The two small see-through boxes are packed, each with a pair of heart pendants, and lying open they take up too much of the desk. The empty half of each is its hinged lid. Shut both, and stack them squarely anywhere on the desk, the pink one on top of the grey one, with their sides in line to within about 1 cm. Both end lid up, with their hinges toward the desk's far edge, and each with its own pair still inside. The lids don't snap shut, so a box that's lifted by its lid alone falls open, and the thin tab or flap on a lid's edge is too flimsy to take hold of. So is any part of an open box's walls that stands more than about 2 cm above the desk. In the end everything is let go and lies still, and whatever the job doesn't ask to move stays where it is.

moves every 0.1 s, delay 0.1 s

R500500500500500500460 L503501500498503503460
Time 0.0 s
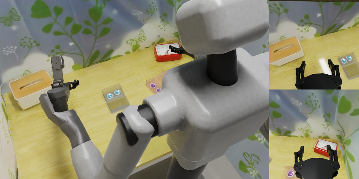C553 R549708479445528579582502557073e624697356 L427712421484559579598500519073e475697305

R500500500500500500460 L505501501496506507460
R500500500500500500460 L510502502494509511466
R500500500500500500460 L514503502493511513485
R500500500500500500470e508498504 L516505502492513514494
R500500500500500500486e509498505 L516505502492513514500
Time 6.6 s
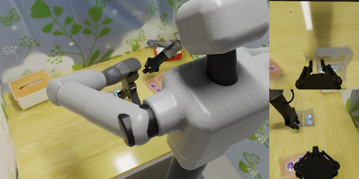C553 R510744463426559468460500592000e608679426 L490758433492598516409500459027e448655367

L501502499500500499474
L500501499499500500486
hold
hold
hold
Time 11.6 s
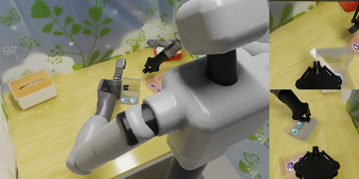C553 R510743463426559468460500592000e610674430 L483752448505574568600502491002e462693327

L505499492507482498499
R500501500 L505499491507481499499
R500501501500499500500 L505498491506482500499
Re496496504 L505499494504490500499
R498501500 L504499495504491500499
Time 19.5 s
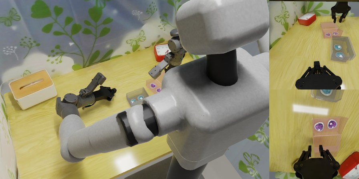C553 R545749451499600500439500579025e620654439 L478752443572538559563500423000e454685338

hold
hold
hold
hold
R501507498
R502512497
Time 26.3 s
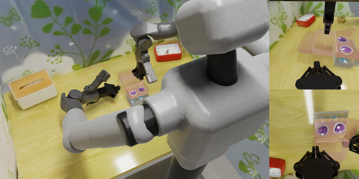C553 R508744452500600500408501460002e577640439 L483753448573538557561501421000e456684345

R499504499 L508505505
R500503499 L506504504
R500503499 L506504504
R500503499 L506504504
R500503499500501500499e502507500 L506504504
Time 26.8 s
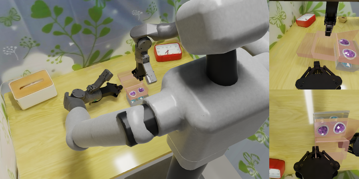C553 R508745452500600500408500460002e576641439 L486755450573538557561501421000e458685347

R500502499500501500521e502506500 L504503503
R499501498499501501521 L502502501
R500500499499500500516
hold
hold
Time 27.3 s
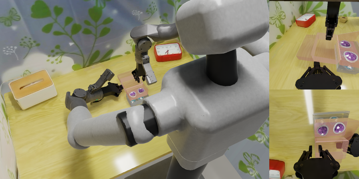C553 R508746452501600500408501461022e578642439 L487755451573537557561501421000e459685349

hold
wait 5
R499488501506500507500
R499476501511500513500
R509469503508500510500 L500493501
R518469506504499506500 L499486502
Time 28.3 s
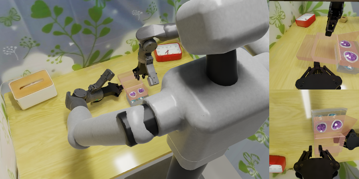C553 R508740452490599509408494461022e585638442 L487755451573538557561500421000e458685348

R514480508503500503500 L499488501
R521481509503500505500 L497484504
R531477511505500507500 L496478507
R538480516506501507538 L496474506
R536488512506500507538e553497497 L498474502
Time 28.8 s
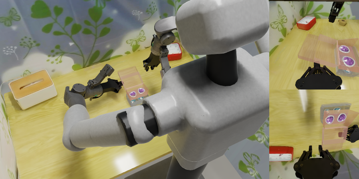C553 R521728458479596518409487460033e606630445 L486747453573538556561500421000e454683345

R532493509505500506526e546501494 L499479500
R523497504504501507508 L501478495
R517499504505500507500 L504474490
R512501501503500504500 L506473484
R506502498 L509476480
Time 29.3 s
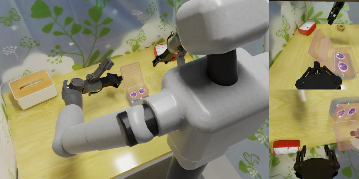C553 R532726461469591527411482458059e623629442 L488735449573538557561501421000e449680337

R501501498 L509480478
L509482478
L509490479
L509498479
L509505480
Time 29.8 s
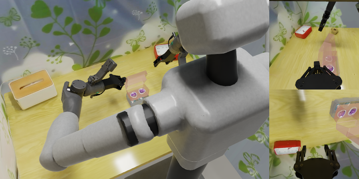C553 R532726461468591526411481458059e624630442 L492729440573538557561501421000e445677326

L507508481
L498498484
L490488486e496493485
L480484485500500500540e495490483
L477489482500500499540
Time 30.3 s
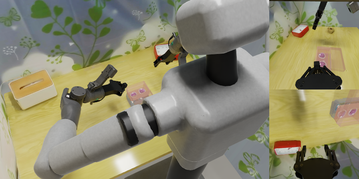C553 R532726461469591526411481458059e624630442 L490728431573538556561500421009e443674318

L477492483500500500540
L483495488500500500531
L487495491500500500519
L489496491500500500509
L488497492
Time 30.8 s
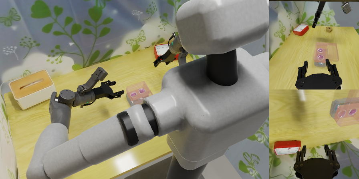C553 R532726461469591526411481458059e624630442 L483726426574538556561500420059e441670313

L491498493
L492498495
L493498495
L493497495
L492498495
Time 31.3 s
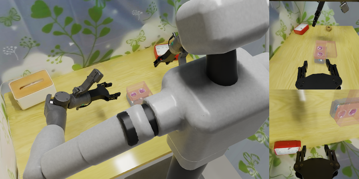C553 R532726461469591526411481458059e624630442 L479725422574538556561500420060e440668311

L494498496
L496498498
L498498499
L499498500
hold
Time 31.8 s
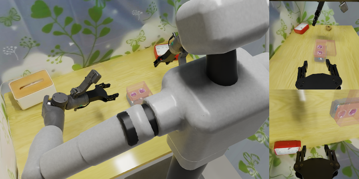C553 R532726461469591526411481458059e624630442 L477725422574538556561500421060e440667310

hold
hold
hold
hold
hold
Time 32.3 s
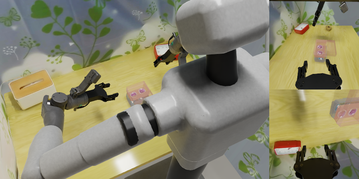C553 R532726461469591526411481458059e624630442 L477724422573538556561500421060e440667310

hold
hold
hold
hold
hold
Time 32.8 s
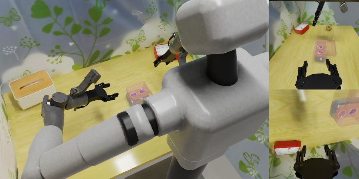C553 R532726461469591526411481458059e624630442 L477724422574538556561500421060e440667310

done
